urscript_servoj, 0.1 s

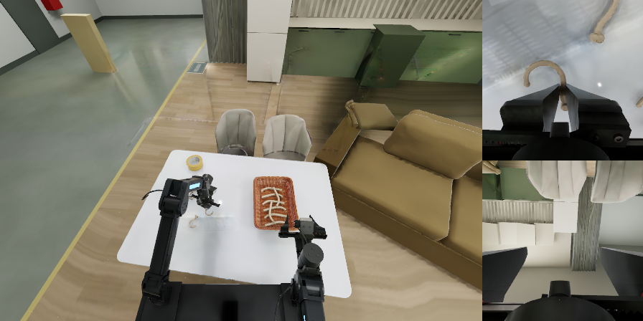R joints -6 6 0 -1 -2 -2, 247 -269 322, 99 -7 -13, 7 100 -3, 86. L joints -11 148 100 -43 0 12, 431 167 42, -4 0 -100, 39 92 -2, 7. Camera -90 -53 1052, 66 2 -75, 1 -100 -1
servoj([-0.1083, 0.1028, -0.0007, -0.0146, -0.0286, -0.0417]) # right
rq_move(0) # right
servoj([-0.1979, 2.5869, 1.7367, -0.7449, 0.0050, 0.2052]) # left
rq_move(233) # left

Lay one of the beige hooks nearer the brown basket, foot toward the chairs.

servoj([-0.2832, 2.5838, 1.7485, -0.7454, -0.0059, 0.1992]) # left
rq_move(255) # left
